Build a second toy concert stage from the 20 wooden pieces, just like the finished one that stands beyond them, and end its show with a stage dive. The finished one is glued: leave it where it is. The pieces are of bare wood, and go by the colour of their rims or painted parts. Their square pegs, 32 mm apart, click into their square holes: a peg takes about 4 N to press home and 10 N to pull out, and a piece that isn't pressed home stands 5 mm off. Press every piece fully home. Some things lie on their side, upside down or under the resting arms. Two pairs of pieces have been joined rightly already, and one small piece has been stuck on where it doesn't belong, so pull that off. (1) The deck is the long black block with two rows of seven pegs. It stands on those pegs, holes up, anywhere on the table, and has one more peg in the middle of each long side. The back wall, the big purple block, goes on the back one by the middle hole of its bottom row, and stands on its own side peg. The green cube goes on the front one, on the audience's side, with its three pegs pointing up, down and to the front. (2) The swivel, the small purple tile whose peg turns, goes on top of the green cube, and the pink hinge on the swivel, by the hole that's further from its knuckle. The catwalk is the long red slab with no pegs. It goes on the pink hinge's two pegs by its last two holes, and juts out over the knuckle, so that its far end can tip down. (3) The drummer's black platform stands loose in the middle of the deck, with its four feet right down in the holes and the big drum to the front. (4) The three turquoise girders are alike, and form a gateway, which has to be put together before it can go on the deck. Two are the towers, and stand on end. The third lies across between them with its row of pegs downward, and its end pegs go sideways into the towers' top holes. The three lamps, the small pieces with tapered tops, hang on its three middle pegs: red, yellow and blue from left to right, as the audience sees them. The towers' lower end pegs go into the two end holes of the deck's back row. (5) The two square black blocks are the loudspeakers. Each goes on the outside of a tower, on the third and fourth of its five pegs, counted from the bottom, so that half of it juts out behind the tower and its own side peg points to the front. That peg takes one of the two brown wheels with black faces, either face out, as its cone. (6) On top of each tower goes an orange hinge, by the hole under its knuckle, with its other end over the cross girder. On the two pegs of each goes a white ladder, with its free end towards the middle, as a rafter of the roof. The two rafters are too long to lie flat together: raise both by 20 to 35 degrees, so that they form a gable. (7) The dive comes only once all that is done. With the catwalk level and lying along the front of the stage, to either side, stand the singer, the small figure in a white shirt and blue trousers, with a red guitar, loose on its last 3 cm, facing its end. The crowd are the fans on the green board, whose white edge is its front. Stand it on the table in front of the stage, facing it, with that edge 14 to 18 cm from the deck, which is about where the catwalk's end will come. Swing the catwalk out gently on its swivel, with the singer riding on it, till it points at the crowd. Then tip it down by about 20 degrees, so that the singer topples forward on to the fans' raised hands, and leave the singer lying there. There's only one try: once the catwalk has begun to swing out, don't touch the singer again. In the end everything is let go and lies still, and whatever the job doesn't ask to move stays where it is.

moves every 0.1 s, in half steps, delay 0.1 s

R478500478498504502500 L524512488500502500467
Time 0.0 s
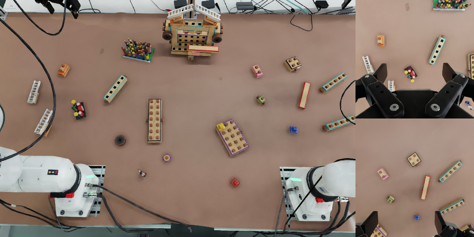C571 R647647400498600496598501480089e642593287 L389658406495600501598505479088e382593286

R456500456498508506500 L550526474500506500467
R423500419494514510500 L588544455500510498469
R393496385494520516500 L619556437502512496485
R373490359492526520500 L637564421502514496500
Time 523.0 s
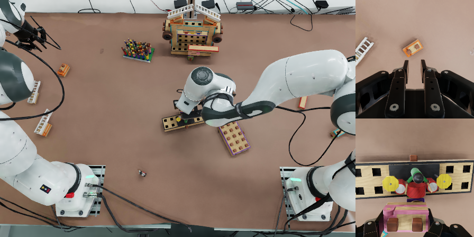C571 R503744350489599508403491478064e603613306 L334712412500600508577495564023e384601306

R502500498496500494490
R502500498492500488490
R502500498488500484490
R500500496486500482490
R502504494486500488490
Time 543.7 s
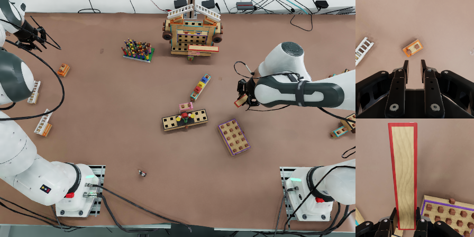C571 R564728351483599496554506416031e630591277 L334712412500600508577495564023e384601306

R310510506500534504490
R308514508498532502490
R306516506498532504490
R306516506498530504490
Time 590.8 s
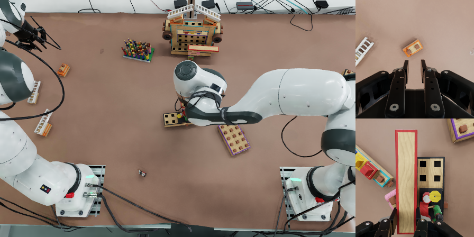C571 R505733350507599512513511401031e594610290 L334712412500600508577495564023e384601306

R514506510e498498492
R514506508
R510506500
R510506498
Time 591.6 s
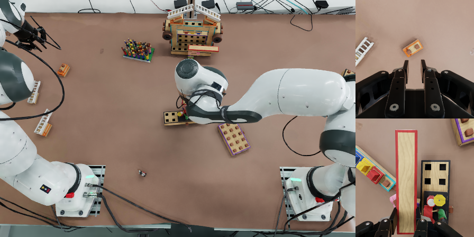C571 R507733354508599514512513402031e593610290 L334712412500600508577495564023e384601306

R506506490496496502490
R506506490494498502490
R506506490
R506506490
R506506490
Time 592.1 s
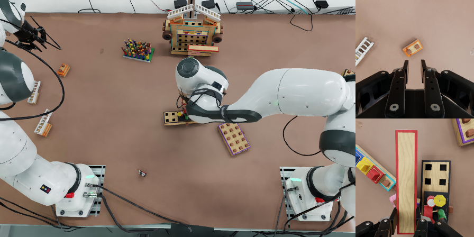C571 R507733354507599513513512402031e593610290 L334712412500600508577495564023e384601306

R506506490
R506506490
R506506490
R506506490
R508504490
R508500492
R510502494
R512502496
R512502496
R514504496
R512506494
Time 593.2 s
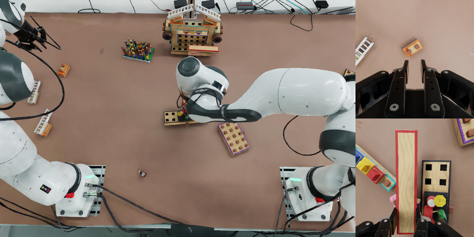C571 R507733354507599513513512401031e593610290 L334712412500600508577495564023e384601306

R512506492
R512506492
R512506492
R512506490
R512506490
R512506490
R512506490
R512506490
R512506490
R512506490
R512506490
R512506490
R512506490
R512506490
R506504494492500502490
R502504498486500504490
R502498498494500502490
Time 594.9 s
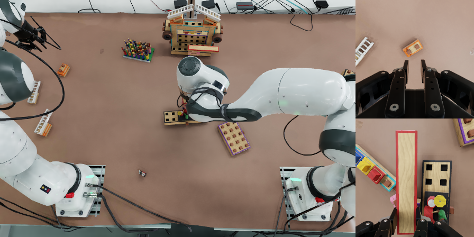C571 R507733355506599512513511401031e594610290 L334712412500600508577495564023e384601306

R502490500502500498490
R500486496
R500480496
R502480498
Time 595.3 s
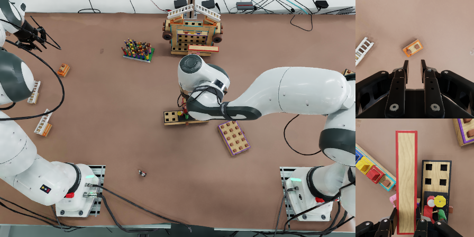C571 R507733355505599510513510401031e594610290 L334712412500600508577495564023e384601306

R504480500
R504482502
R504482502
R504482502
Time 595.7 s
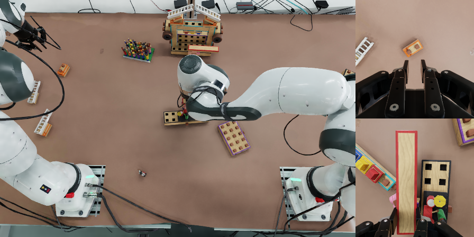C571 R507733354505599510513510401031e594610290 L334712412500600508577495564023e384601306

R502482502
R498484502
R498488500
R496494498
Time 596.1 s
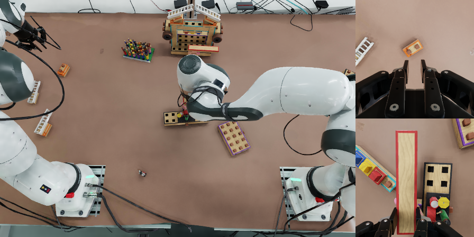C571 R508732355506599512513511401031e594609290 L334712412500600508577495564023e384601306

R496498496
R496502496
R498502498
hold
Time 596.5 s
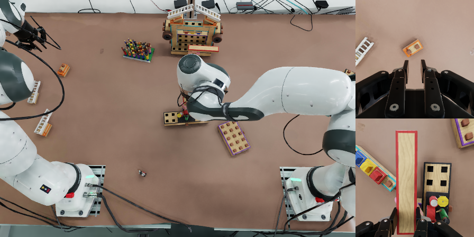C571 R508731355506599512513511401031e595609289 L334712412500600508577495564023e384601306

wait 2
R496504498500502498490
R494506494498504498490
R490508490498504496490
R486510490500504496490
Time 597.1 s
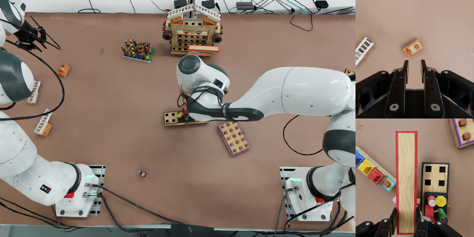C571 R508731354507599511512511401031e595609289 L334712412500600508577495564023e384601306

R482512490500504496490
R480514490500506496490
R482518496
R484522502
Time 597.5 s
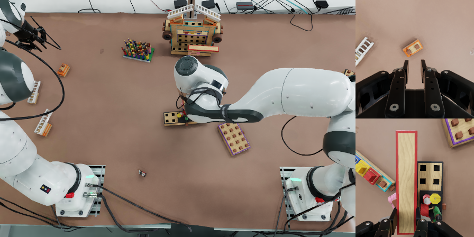C571 R507730351509599510509510401031e594609289 L334712412500600508577495564023e384601306

R486524506e472518494
R488524506e472518492
R486520506
R484518504
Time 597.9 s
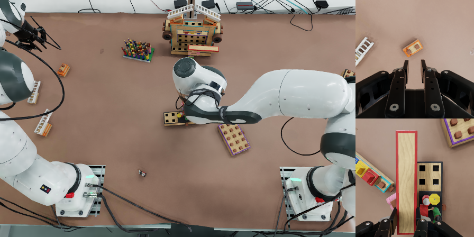C571 R507732351511599511509510401031e593610288 L334712412500600508577495564023e384601306

R482516504
R484514504
R484514506
R484514504
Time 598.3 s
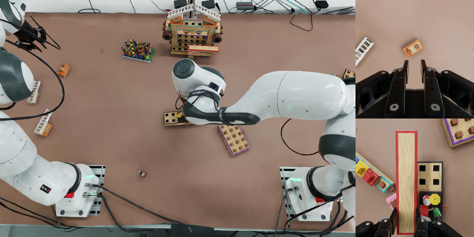C571 R507732351511599511508511401031e592610288 L334712412500600508577495564023e384601306

R486512502
R492508502
R496502502
hold
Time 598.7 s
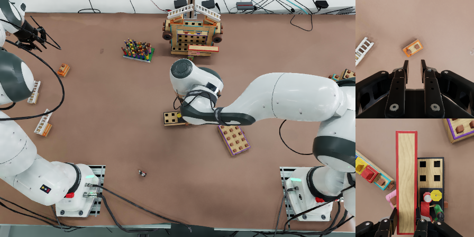C571 R505733351510599511508510401031e590612288 L334712412500600508577495564023e384601306

hold
hold
R504504502
R506504504
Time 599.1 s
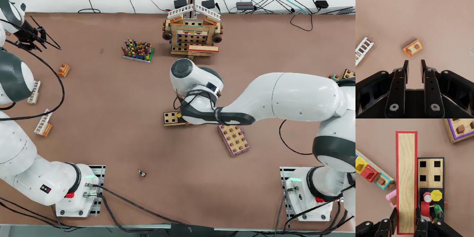C571 R505733352510599511509510401031e590612288 L334712412500600508577495564023e384601306

R508504506
R512504508
R514504510
R516504512
R518506512
R520506512
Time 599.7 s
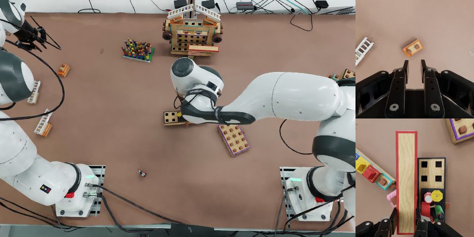C571 R505733353510599511509510401031e590612288 L334712412500600508577495564023e384601306

R522506510e502496496
R524506510e504496494
R524506510
R520506502
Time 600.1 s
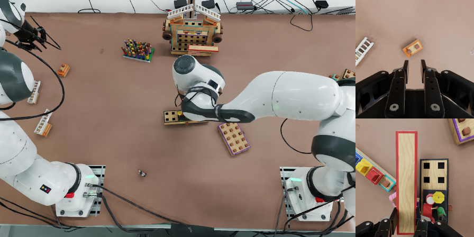C571 R506733355509599511509510401031e590612288 L334712412500600508577495564023e384601306

R516506498
R514506494
R514506494
R514506494
R514506494
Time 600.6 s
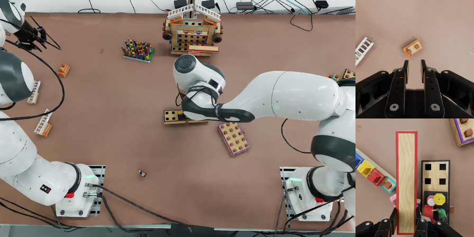C571 R507733356509599511509510401031e590612288 L334712412500600508577495564023e384601306

R514506494
R514506492
R514506490
R512506490
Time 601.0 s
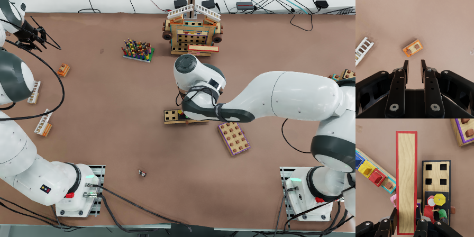C571 R507733357509599512509511401031e590612288 L334712412500600508577495564023e384601306

R512506490
R512506490
R512506490
R514502490
R516500492
R518500494
R520500496
R520502496
R520502496
R518504492
R516504490
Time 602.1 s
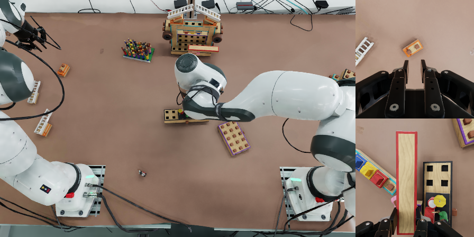C571 R508734357509599512509511401031e590612288 L334712412500600508577495564023e384601306

R516504490
R516504490
R516504488
R516504488
R516504488
R516504488
R516504488
R516504488
R516504488
R516504488
R516504488
R516504488
R516504488
R508502492492500500490
R502502498486500504490
R502494498492500500490
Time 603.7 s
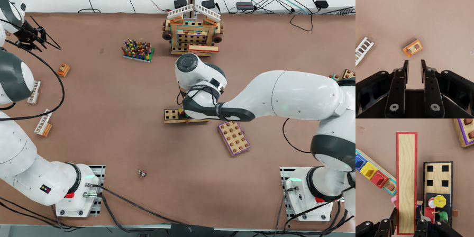C571 R508734358508599510509510401031e590612288 L334712412500600508577495564023e384601306

R502488498500500496490
R498484494504500494490
R498478494504500494490
R500478496504500494490
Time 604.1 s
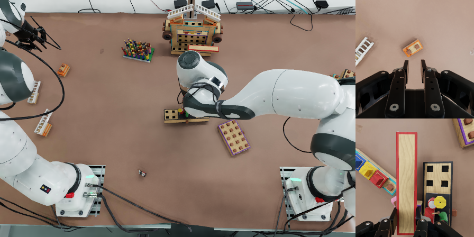C571 R508734357508599509509509401031e590612288 L334712412500600508577495564023e384601306

R502478500504502494490
R504480504504502496490
R504480506504502496490
R504480506504502496490
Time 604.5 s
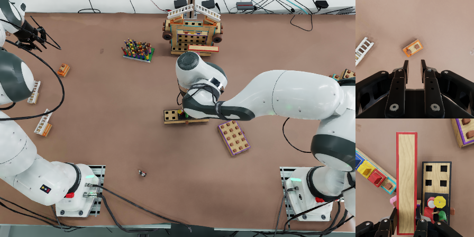C571 R508734357508599509510508401031e590612288 L334712412500600508577495564023e384601306

R504480506504502496490
R502480506504502496490
R498480504
R496482502
R496488498
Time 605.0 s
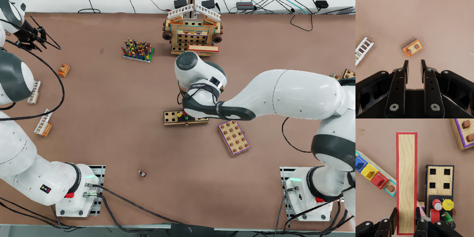C571 R509732358510599511509510401031e591612288 L334712412500600508577495564023e384601306

R496494496
R498500496
R500502496
hold
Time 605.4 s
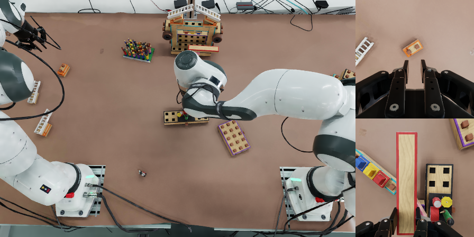C571 R508731357510599511509510401031e591611288 L334712412500600508577495564023e384601306

hold
hold
hold
hold
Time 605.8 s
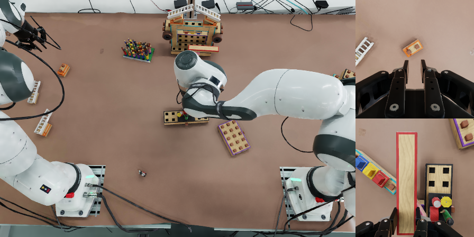C571 R508731357510599511509510401031e591611288 L334712412500600508577495564023e384601306

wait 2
R500492500
R500482500
R496468494
R490456488
R478454476
R470458466
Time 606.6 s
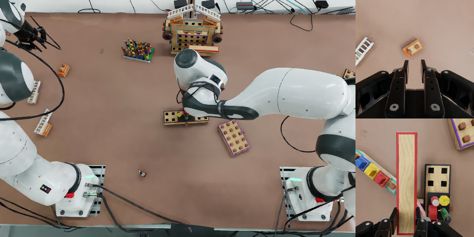C571 R508727356510599511509510401031e592610287 L334712412500600508577495564023e384601306

R468466464
R468474466
R474482474
R480486482
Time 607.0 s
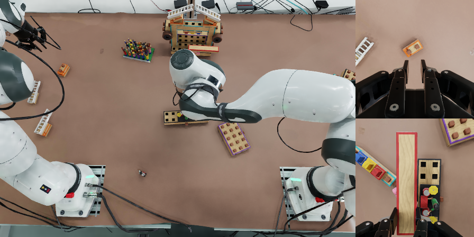C571 R504722351509599510509509401031e593609285 L334712412500600508577495564023e384601306

R486490492
R490494496
R494494500
R494496500
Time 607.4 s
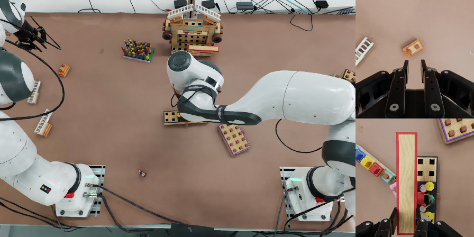C571 R503721350510599510509509401031e593609285 L334712412500600508577495564023e384601306

R494496500
R494496500
R494496500
R496498500
hold
R500502504
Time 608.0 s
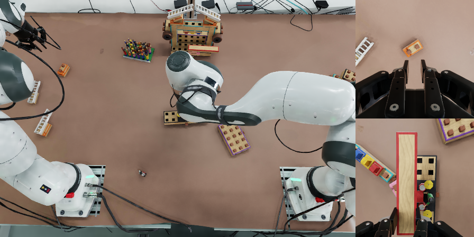C571 R502721349510599510509510401031e593609284 L334712412500600508577495564023e384601306

R500504506
R500504504
R498504502
R498504502
